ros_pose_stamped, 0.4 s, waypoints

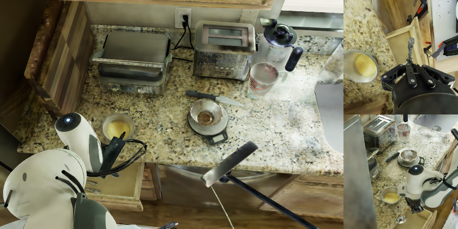R 309 111 55, 0 -4 -100, -94 34 -1, 8. Camera -30 -193 1040, 51 5 -86, 8 -100 -1
pose: {position: {x: 0.3089, y: 0.1112, z: 0.0546}, orientation: {x: 0.573, y: -0.820, z: 0.013, w: 0.012}}
gripper: {position: 0.0076}

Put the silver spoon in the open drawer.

pose: {position: {x: 0.2856, y: 0.1307, z: -0.0686}, orientation: {x: 0.551, y: -0.834, z: 0.008, w: 0.010}}
gripper: {position: 0.0000}
